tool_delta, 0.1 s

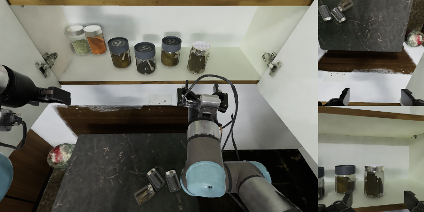R 142 327 375, 15 1 99, 99 0 -15, 88. L -307 330 292, -1 87 50, -100 1 -3, 87. Camera 1115, 1 76 65, 100 -1 0

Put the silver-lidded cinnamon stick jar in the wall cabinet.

done
